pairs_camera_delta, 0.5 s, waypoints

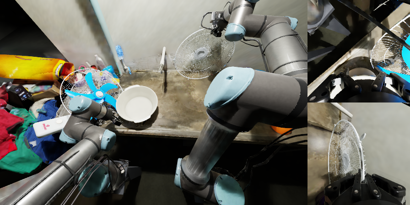R 395 -471 704, 4 -16 99, 2 -99 -16, 9. L -245 109 722, 22 34 92, -72 -57 39, 87. Camera 772, -5 -51 -86

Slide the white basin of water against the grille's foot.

R: position x=+0 y=+0 z=+0 grip=-9 | L: position x=+16 y=-8 z=+28 rotation rx=+0.5 ry=+1.2 rz=+2.1 grip=+1
